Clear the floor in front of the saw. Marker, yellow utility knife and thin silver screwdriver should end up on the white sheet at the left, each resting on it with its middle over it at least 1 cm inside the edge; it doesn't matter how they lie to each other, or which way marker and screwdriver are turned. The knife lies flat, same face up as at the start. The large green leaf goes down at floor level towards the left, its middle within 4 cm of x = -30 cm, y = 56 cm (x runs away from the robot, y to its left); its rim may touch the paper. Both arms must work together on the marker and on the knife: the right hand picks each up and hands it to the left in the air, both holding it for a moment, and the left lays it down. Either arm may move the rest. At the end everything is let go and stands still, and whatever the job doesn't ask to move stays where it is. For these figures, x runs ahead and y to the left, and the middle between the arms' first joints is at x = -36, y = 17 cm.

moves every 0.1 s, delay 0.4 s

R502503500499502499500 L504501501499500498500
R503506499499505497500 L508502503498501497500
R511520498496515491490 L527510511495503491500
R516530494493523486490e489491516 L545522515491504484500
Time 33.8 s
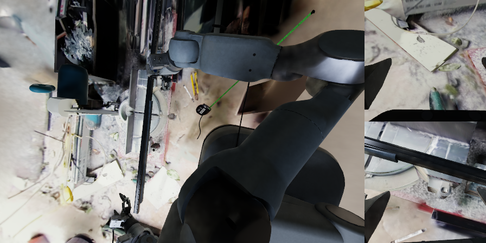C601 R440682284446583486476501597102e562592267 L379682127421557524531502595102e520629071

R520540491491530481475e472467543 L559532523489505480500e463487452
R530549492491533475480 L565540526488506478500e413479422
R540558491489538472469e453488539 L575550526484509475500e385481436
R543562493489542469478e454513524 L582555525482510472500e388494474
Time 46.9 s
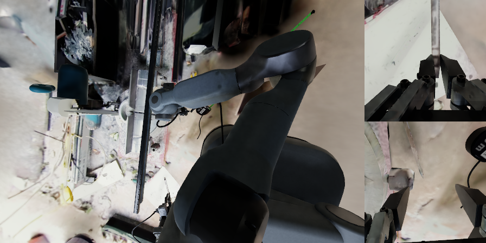C601 R462706245498598482600503503059e544602275 L441725120486586549597501525009e450586032

R525516569502495498500e494495506 L498503499499499501520
R516506551501497500500 L499500499500500500516
R512502536501498499500 L499500500500500500505
R508501516 L498500499
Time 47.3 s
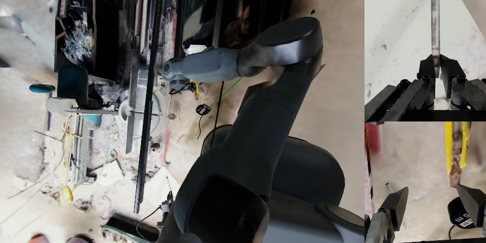C601 R472722277500598482599502513061e543597279 L440736118486586548597502526012e449593036

R504500507e496492507 L497500499
R502500501e497492506 L498500499
R503500501
R503501499
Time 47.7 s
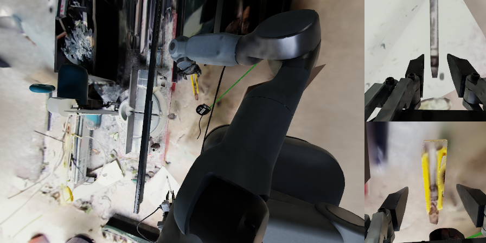C601 R476724292501598482599502516061e541595281 L440736117486587548596502526028e449593036

R503501500
R503501499
hold
hold
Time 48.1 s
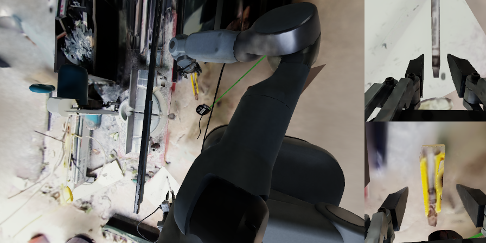C601 R476724293501598483599502516061e540593283 L440736117485587548596502526028e449593036

hold
hold
L500495500
L500489500
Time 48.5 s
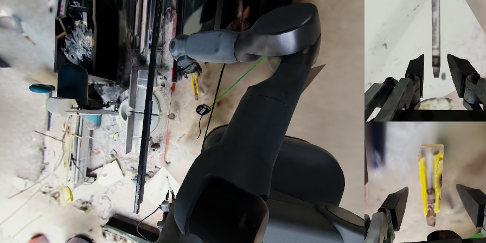C601 R477724293502598483599501517061e540594283 L440736117485587548596502526028e449593036

L500474504
L501462507
L503467526502501500500
L506478543503501501500
L510488562505501501500
L514495570505501500500
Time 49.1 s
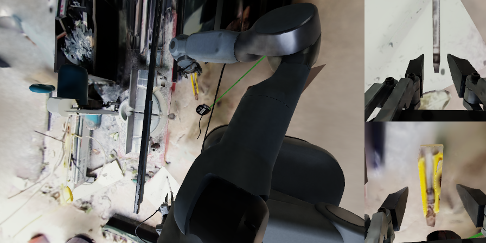C601 R477724293502598483599501517061e540594283 L440728116485587547596502527028e450590034

L516498575504501500507e496543525
L515498574504501500507e500546528
L515498575505500500508
L513499573504500500500
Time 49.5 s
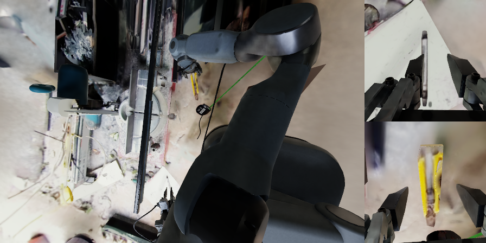C601 R477724293502598483599501517061e540594283 L442723134484585550596503526028e449592036

L514502572503501500505
L513504572504501501500
L513506571504500501500e510541548
L513509569503500500500e513538551
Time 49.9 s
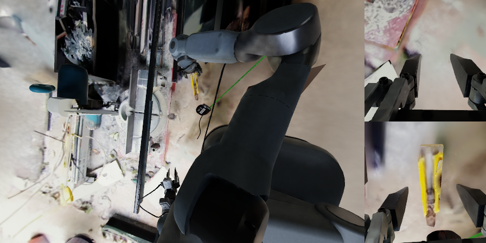C601 R477724293502598483599501517061e540594283 L448722168484582555597502525037e447612052

L512508569503500500500
L510506568502500501500
L509505556502500501500
L508503545
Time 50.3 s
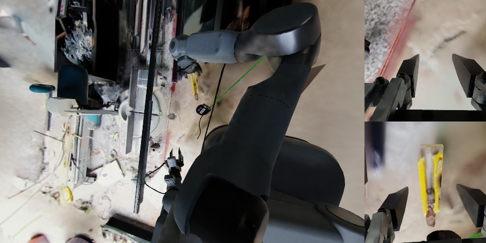C601 R477724293502598483599501517061e540594283 L453724198484579559597501524040e448628072

L504504523
L502501511
L501502501
hold
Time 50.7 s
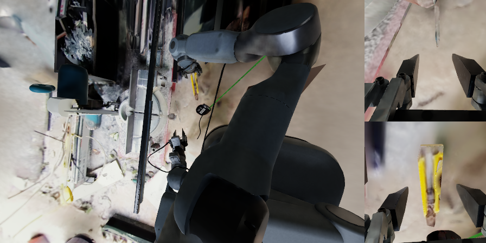C601 R477724293502598483599501517061e540594283 L457725222483577562597502524040e450636090

hold
hold
hold
hold
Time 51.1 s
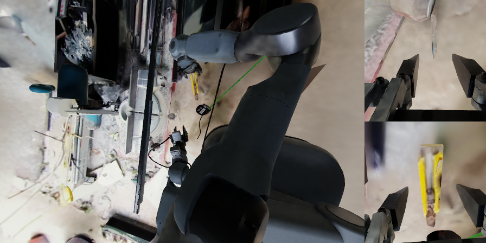C601 R477724293502598483599501517061e540594282 L457725225483577562597502524040e451638094

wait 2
R499502500 L500501501501501500488
R499504500 L499502503501501500488
R499513501 L496509507500501500492
R499522502 L495513513
R499525501e488514498 L494519516
R499525502e487511500 L494523516
R500517504 L494521513
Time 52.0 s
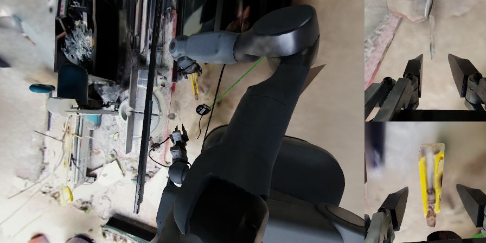C601 R477726293502598483598501517061e539596282 L458727226484576562597501524029e452638096

R500509502 L495519510
R499503502 L497512505
L499507501
R500500501500499501460e495492507 L500503500500500501471
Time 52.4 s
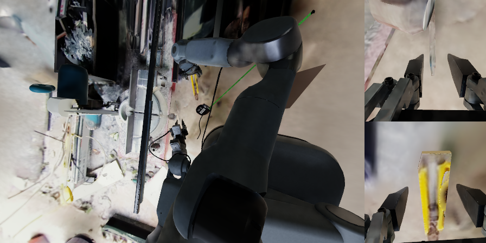C601 R477736292502598482599501517061e536601281 L456734234484576563597501524029e452639104

R499500501500499501460e494490509 L501500501500500500471
R501499503501500499460 L502500500500501500483
R499500500500500500464 L501500500500501500493
R499500500500500500464 L501500500500500500493
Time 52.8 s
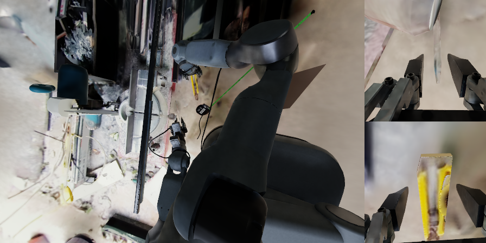C601 R476736292501598482599502517056e535602280 L454737235483577562597502524023e453639107

R500500500500500500464 L500500500500500500493
hold
hold
hold
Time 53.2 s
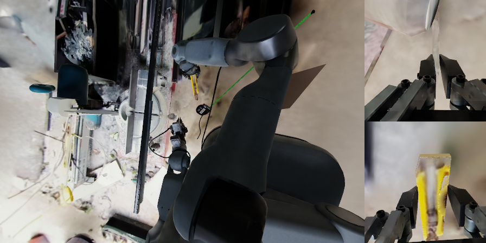C601 R476736293502598483598501518036e534600282 L455737235484577562597502524008e453640108

hold
R500495500 L503498499
R500490500 L506496499
R499472496 L512490494
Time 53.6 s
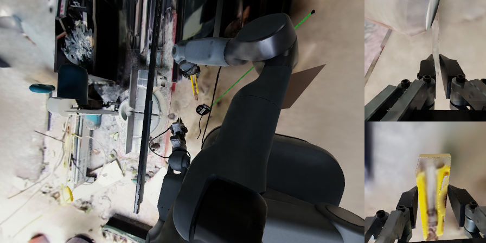C601 R476736293502598483598501518036e534599282 L455737235484577562597502524008e453640108

R498458491500501500490 L518485488
R491450472500501500490 L511487470
R488448452500502500490 L501490456
R483455433499503500490 L488496440
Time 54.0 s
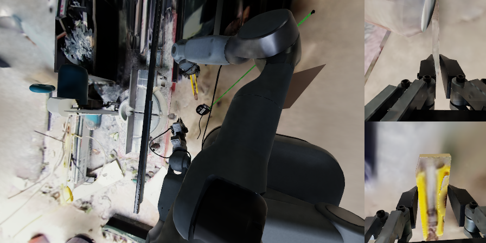C601 R476731292502598482599501516036e534593285 L457735234483577562597502524008e453639104

R482463427499504500490e519508489 L483494437e497483439
R480478422498504501490e523539477 L480490434e500477437
R475490423498506502490 L480485434501498500493
R473495425498506502490 L481482436
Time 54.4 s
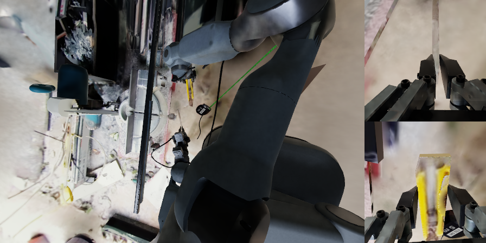C601 R472713281500599484599501511036e536581289 L458732219484577562597502524008e453637091

R475497425498505501490e495555472 L480483435
R476498424498505501490e489556469 L479488435
R474497423498505501490 L480494434500499500493e509462456
R476497425498505501490 L480497432e513463460
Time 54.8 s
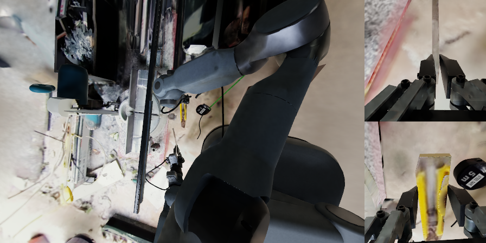C601 R463706249499599484600501500036e540595281 L450728187483577562597502524008e451625064

R476497425498505501490 L479498431
R478498426498505500490 L478500431
R478498428498505501490 L477502430499498501493
R484499444499504500490 L477507434
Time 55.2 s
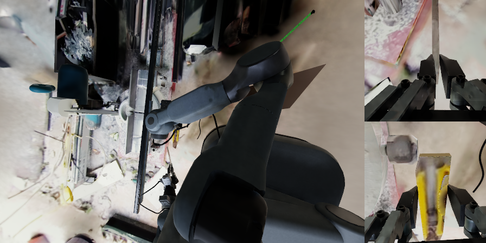C601 R454706220497599484600501491036e534615269 L442725159483576562597501525008e453609045

R489499457499502500490e487524464 L480513439
R493500478e498515472 L485520458
R500500489 L489525473e506511503
L497521491e506515506
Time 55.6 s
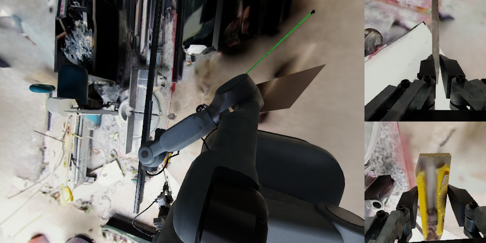C601 R446706193496599483599501483036e524630256 L434726132482576562597501526008e456597035

L498517495
Re507504486 L498509499
Re509505484 L499504499
R502501498 L499500500500500500521
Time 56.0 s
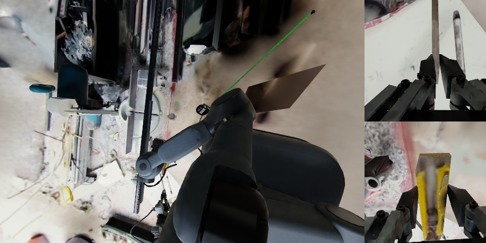C601 R444706187495598483598502483036e523635248 L431734120482577562596502526008e457596034

L499500500500500500521
L499499500501500500516
Re504503491 L498499501
Re504503491
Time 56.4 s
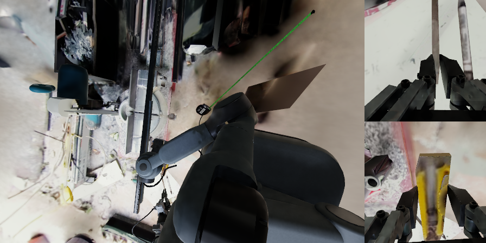C601 R444706187495598483598502482036e524636245 L430736120482577561596502526010e458599035

hold
hold
hold
hold
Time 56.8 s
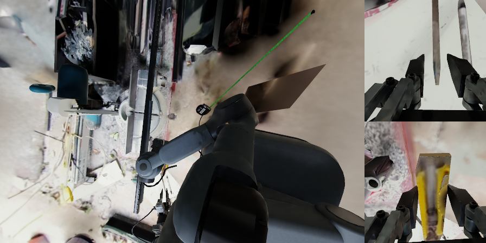C601 R444706187495598483598502482036e525636244 L430736120482576562596502526027e458599035

hold
hold
hold
L500495500
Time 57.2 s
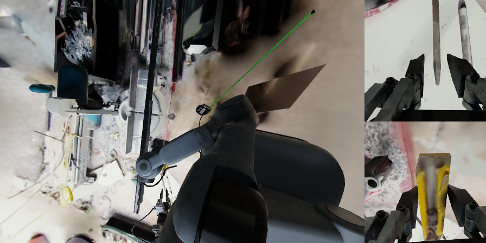C601 R444706187495598483598502483036e525637243 L430736120482576562596501526027e458599035

L501490500
L501472504499501500500
L501457509499502500500
L503446533498507501508
L509444551497512501508
L512440572498516501519
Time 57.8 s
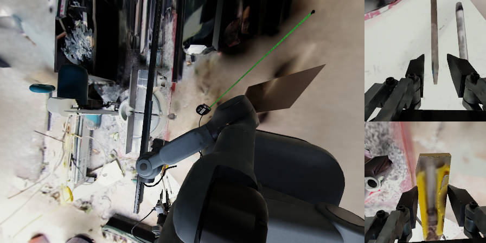C601 R444706187495598483598502483036e525637243 L431732119483578561597501526027e458595033

L513443575495518500515
L513457579496518500523
L512471576497518501516e473541534
L510490556497513501509e478539534
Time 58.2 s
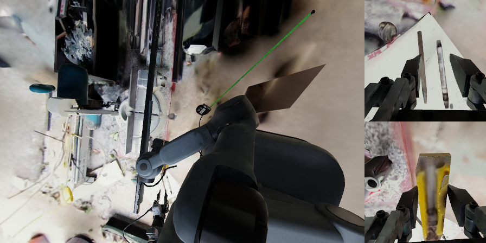C601 R444706187495598483598502483036e525637243 L435712134492582556599502511039e455590032

L505500543499508501500
L502512523498504501500
L501517513
L500515504
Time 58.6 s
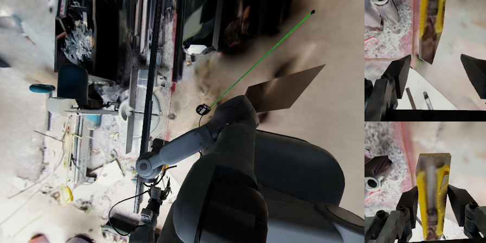C601 R444706187495598483598502483036e525637243 L441700163505586552599502487062e446600041

L502509502
L500504500500501500460
L501502500500501500460e495497501
L499502498499500500460
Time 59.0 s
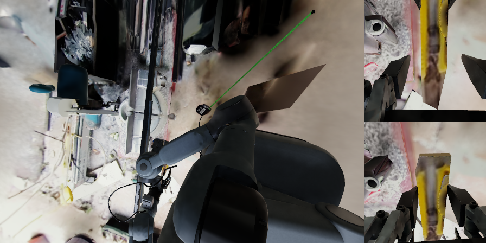C601 R444706187495598483598502483036e525637243 L442705170507586550599502484062e442607049

L501501499499500500469
L501500499500500500469
L501500499500500500469
hold
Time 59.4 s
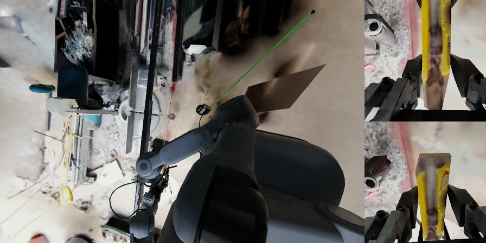C601 R445706187496598483598501483036e525637243 L442706171507586550599502483032e442608050

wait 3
R500499500500501500526
R499499500500501500526
R500499500500500500523
R501500499500500499508e504502490 L499499501
R503495505e507501492 L496499493500499500490
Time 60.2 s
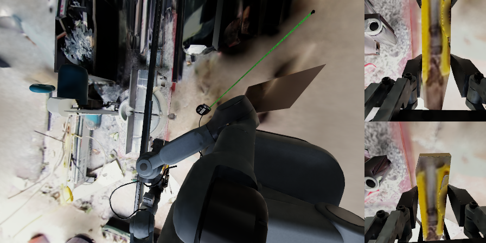C601 R445706187495598483598502482038e525637243 L442706171507586550599502483032e441607050

R505491510 L494499486500497500490e500488490
R506487527 L486500465500493500490e510476476
R508484540 L481500449500490501490
R509486550 L477502435499487501490
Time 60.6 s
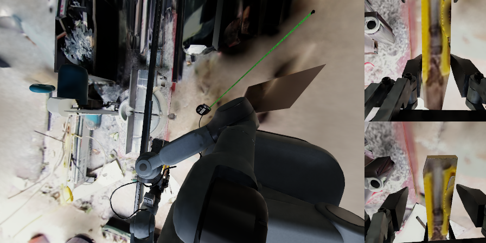C601 R444705188495598483598502482061e526636243 L442707169507587549599502483032e442605048

R509489552 L479500435500487500490
R509492553 L476507431500487500490
R510492552 L475514430500486501490
R508494540e511472531 L476530430498486501490
